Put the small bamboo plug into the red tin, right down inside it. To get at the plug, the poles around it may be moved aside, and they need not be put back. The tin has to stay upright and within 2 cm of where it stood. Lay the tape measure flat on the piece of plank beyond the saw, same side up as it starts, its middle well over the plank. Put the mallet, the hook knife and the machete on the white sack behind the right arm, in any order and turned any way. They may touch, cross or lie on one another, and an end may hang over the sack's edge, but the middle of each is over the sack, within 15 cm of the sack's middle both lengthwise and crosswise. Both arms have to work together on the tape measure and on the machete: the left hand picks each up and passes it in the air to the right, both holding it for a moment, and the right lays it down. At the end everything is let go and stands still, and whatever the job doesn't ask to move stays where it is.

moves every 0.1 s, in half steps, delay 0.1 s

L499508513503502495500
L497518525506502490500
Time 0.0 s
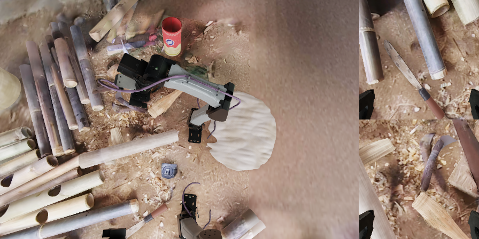C574 R455665324453588506510499600090 L439664187454589504510500600090

L496540558512504479500
L497560589517506468500
L509580617519504455500
L524592628521502446500
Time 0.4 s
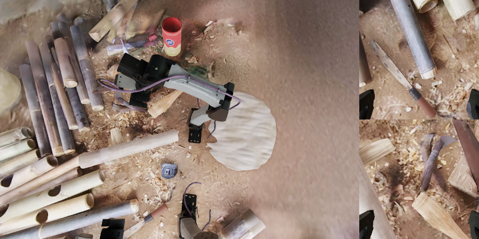C574 R455665324453588506510499600090 L437668194460591509514497599090

L545596631516498441500
L559594628511494438500
L576590625503492438500
L589588618495490438500
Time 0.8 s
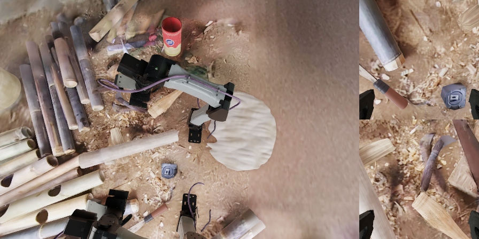C574 R455665324453588506510499600090 L441684219489598517517485597090

L605584606486490437500
L617582595478490439500
L623582577471488443500
L624580563468488448500
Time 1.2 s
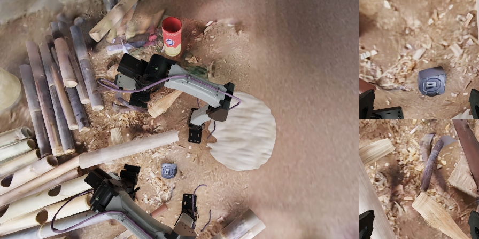C574 R455665324453588506510499600090 L454698238515598511516487598090

L602578537470486457500
L580576519474488467500
L550560503481488480500
L530544497489490486500
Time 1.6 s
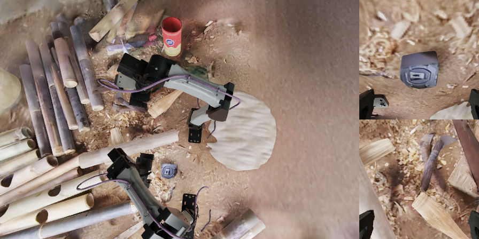C574 R455665324453588506510499600090 L467711247532595499513496599090

L520524496492492490500
L517512494494496491500
L521506491494496489500
L522504489492498490500
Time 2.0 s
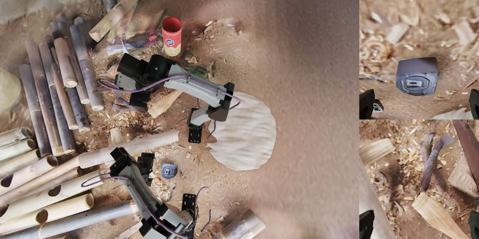C574 R455665324453588506510499600090 L467715247532595499510497599090

L524504487491498488500
L524504487491498488500
L524502487491498488500
L524502487491498488500
L524502487491498488500
L524502487491498488500
L524504487491498488500
L524502487492498490500
L520500487492498492500
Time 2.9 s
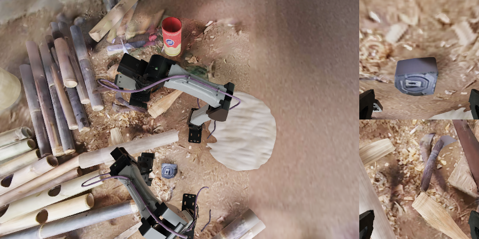C574 R455665324453588506510499600090 L468715248533594499510497600090

L518498488494500493500
L516498490494500493500
L516498490494500493500
L516498490494500493500
L514498491494500493500
L514498491494500493500
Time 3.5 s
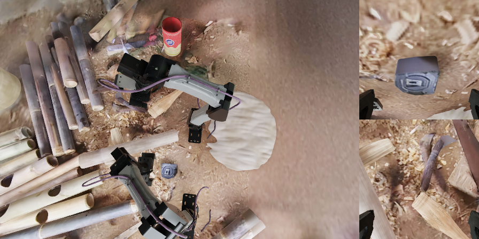C574 R455665324453588506510499600090 L469715247535594499509498600090

L512500491495500495500
L511500494
L511500494
L508500492
L508500492
L508500492
L512506491
L516514490
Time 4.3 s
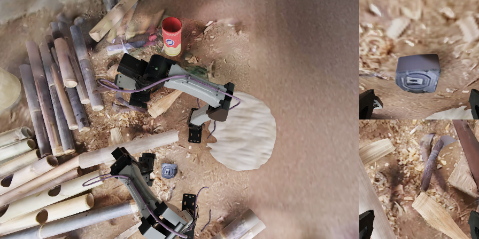C574 R455665324453588506510499600090 L469715247536593498509499600090

L525532491
L527546494
L530556497
L527556502505498503500
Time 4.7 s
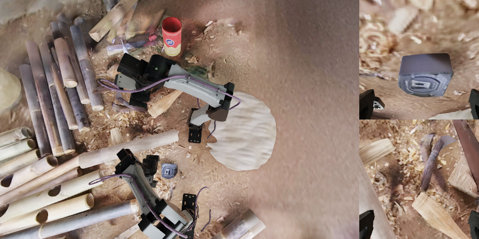C574 R455665324453588506510499600090 L474721244539592494509503600090

L523550509508498507500
L519544512510498506500
L517538513508498507500
L516532509506498507500
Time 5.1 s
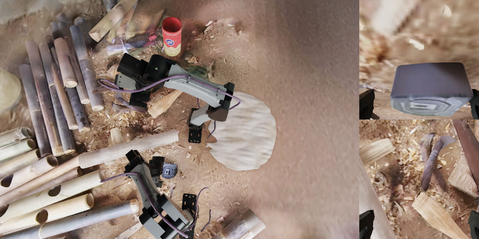C574 R455665324453588506510499600090 L480730243540592494510503600090

L513524512508498507500
L510520510507498505500
L505510511507498505485
L500504510505498505485
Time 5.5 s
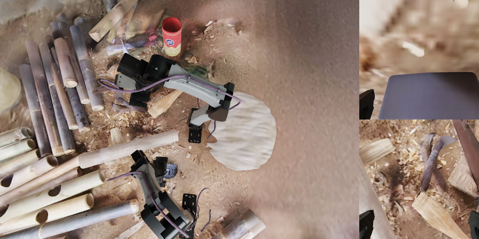C574 R455665324453588506510499600090 L483735243539592494509502600087

L498498509505498503460
L498498502503500503460
L498498502503500503460
L498498502503500503460
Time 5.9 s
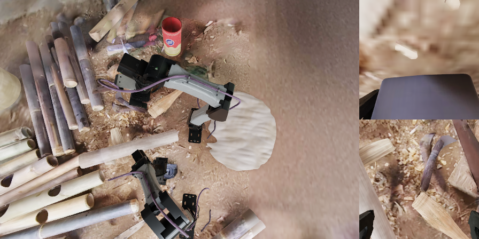C574 R455665324453588506510499600090 L483735244539592496509501600077

hold
hold
hold
hold
hold
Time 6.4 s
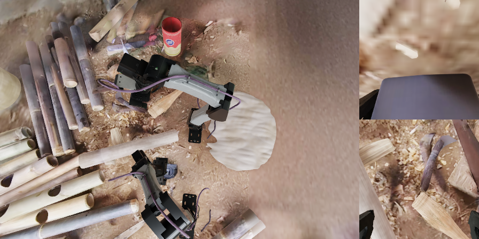C574 R455665324453588506510499600090 L483735244538592496509500600077

hold
R497504486500496502500 L498494502
R496508470503492503500 L498488502
R493522432505482511500 L500462502
R492530397506472517500 L500438502
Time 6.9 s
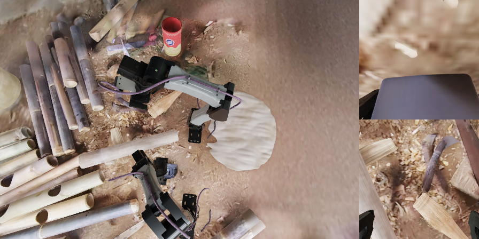C574 R454666321453588504506499600090 L483735244537593497509500600077

R498538369506466525500 L492404500498494500490
R498536361505464532500 L485382497496488501490
R506540361499466535500 L454382494494466501490
R513538364494468538500 L430390487492448500490
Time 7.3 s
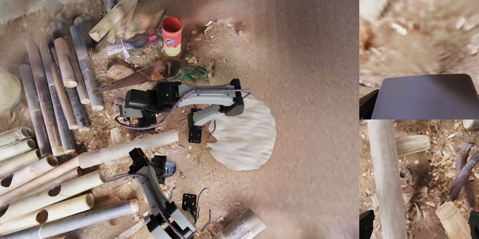C574 R457675297446584493481496598090 L480723247533594501507496600077

R527538369486468540500 L394408482488424501490
R537536371480468539500 L376418486488414503490
R544532384475472536500 L389438489488420501490
R546528394472474533500 L408456490487428497490
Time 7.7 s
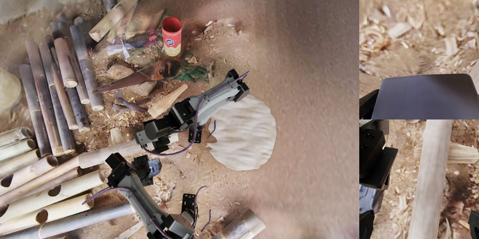C574 R467686274439575473455495589090 L462708248525596513471494595077

R530516424473486526500 L448474489488450492490
R517504447476494522500 L475484487490468492490
R496488474483504516500 L491490488492482492490
R489484488488508513500 L495494489494490493490
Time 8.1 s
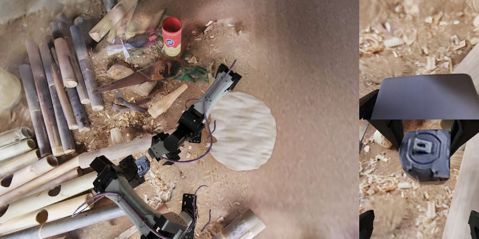C574 R475692261438566458443498582090 L453705248521596516449497586077

R487484497492508508500 L494494491497494495490
R489490498495506505500 L492494492497496497490
R492494500497504505500 L492494492497496497490
R494494501497504505500 L492494492497496497490
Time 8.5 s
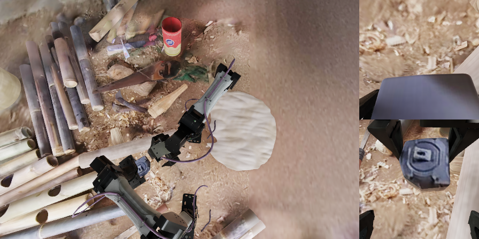C574 R474691260435562456444499583090 L453704248521596516447498585077

R494494501497504505500 L492494492497496497490
R494496501499504504500 L492494492
R494498501 L492494492
R494498501 L494496493
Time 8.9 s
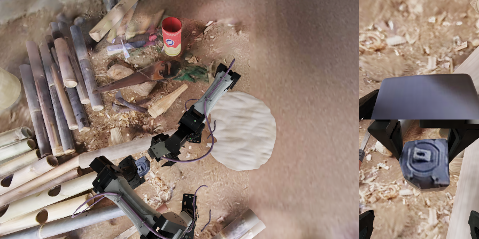C574 R474691260435562456444499583090 L452704247522596515446499584077

R494496501 L499498494
R494496501
R494496501
R494498501
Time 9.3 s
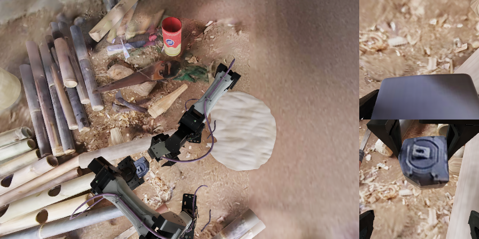C574 R474691260435562457444499583090 L452704247522596515445500584077

R494496501
R496498501
R496498501
hold
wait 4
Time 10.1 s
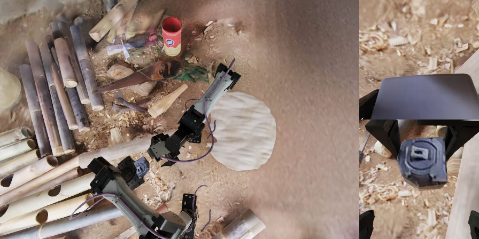C574 R474690261434561457445499583090 L452704246523596515445500584077

hold
hold
hold
R493508495
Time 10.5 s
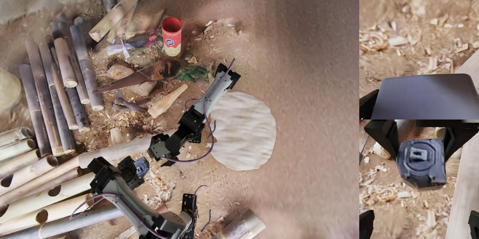C574 R473690261433561457445499584090 L452704246523596515445500584077

R486514491
R467528479
R450538466498500500500
R438546458
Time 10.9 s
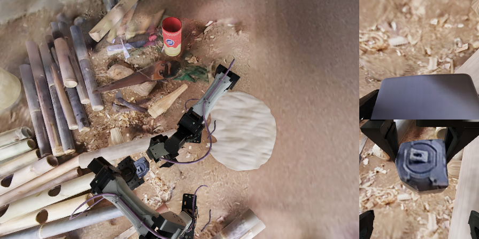C574 R471693259433561458446499584090 L452704246523596515445500584077

R436538453495496503500
R443520453491494506500
R449508456490494508500
R457502464490494508500
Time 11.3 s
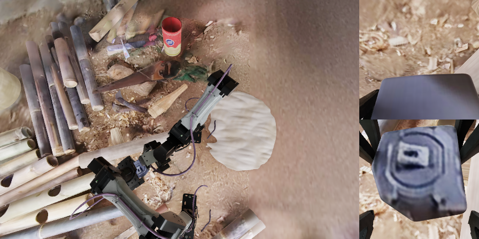C574 R462704254434564461448499585090 L452704246523596515445500584077

R465504471493494506500
R475500481495494505492
R484498485497494503492
R490496492498496502460
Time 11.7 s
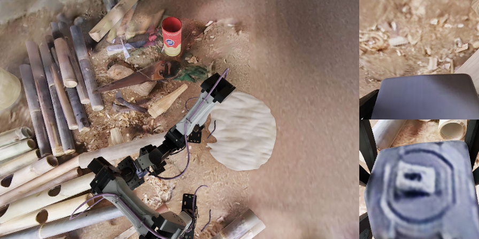C574 R458705251433562459448500585086 L452704246523596515445500584077

R493498495498496502460
R495498495500496500462
R495498497500496500462
R495498497500496500462
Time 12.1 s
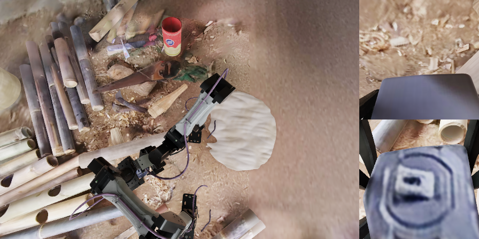C574 R457705250433561458447500585076 L452704246523596514446501584077

R495498497
R495498497
R495498497
R497498497
R497496497
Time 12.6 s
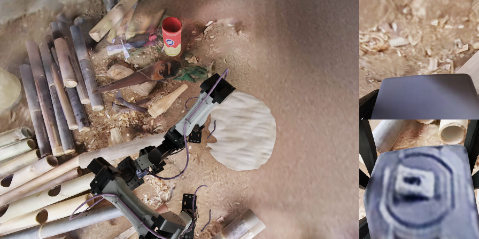C574 R457705250433561458447499585076 L452704246522596514445500584077

R499496496
R499496496
R499496496
R499496496
R499496496
R499496496
R499496496
R500496498
hold
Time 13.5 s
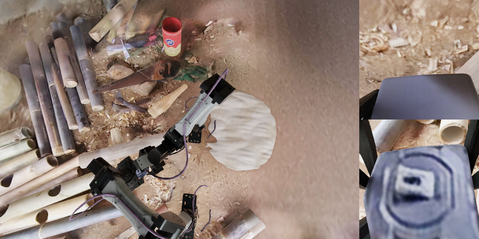C574 R457705250433561458446499584076 L452704246522596515445500584077

hold
L500496502500500500514
L500492500
L493472497500500500512
R496490499 L490456490
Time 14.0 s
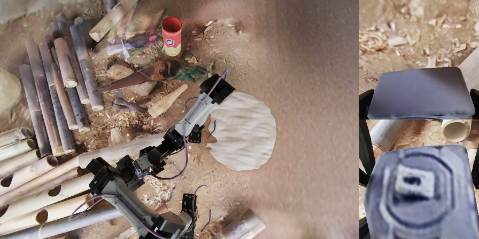C574 R458706250435563458445500584076 L451702247522596516445499584089

R503482505495502507490 L484438481494502501500
R515480511495502507490 L480430476491504504500
R519474539497508505490 L475438462482508512500
R521476567498516502490 L473450453472510521500
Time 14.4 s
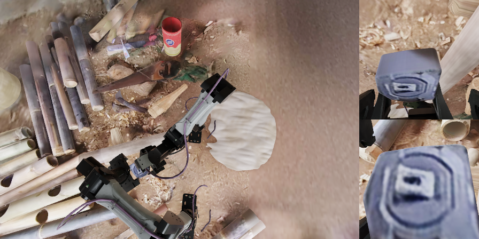C574 R458706250435563458446500584075 L448692248518596519445494584089

R499484609502532498490 L474468446466512524500
R477494640505546493490 L477480444462512525500
R457500661505558487490 L488496447465510516500
R453498660505558485490 L498502455469508509500
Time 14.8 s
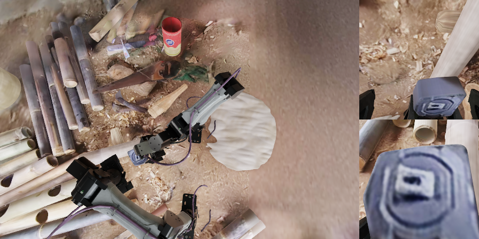C574 R456699267427561469461501592075 L441682245503599512449491586089

R448484655503556487490 L504504464474506504500
R441472650501554494490 L506502470480506502500
R440476646501550494490 L509504474482504500500
R442484646501548496490 L510504473483504498500
